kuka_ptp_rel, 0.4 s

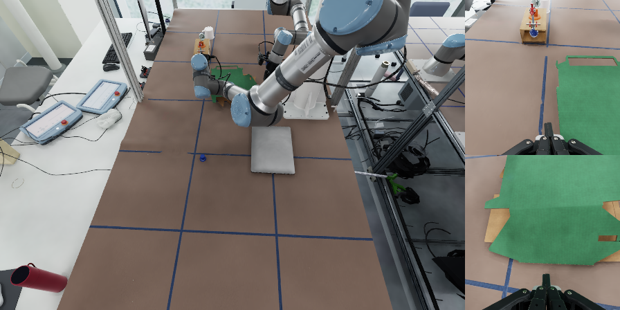R joints 3 -71 115 -80 75 84, 233 -96 52, 30 16 -94, 6 -99 -14, 0. L joints -40 -148 -50 -151 -126 3, 586 -64 100, 4 -57 -82, -100 -6 0, 0. Camera 378 1109 1013, 2 -58 -82, -100 -4 -1

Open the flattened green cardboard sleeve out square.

R: PTP_REL {A1 0.62, A2 0.41, A3 -2.85, A4 2.52, A5 0.50, A6 -0.38}
L: PTP_REL {A1 0.88, A2 -1.42, A3 4.33, A4 -3.02, A5 0.88, A6 -0.19}
L: GRIP(0.3)
